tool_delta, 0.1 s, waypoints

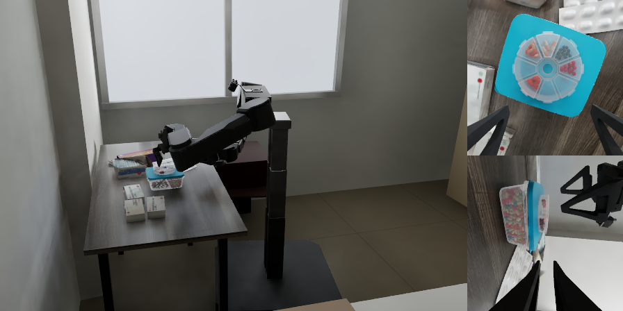R -174 726 1934, -96 8 -28, -7 -100 -6, 16. L -297 698 1821, -18 95 25, 81 1 58, 99. Base. Camera 829, 0 34 94, 100 0 0

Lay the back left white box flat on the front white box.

R500500500501499499501 L501500498501501499501 B500500500
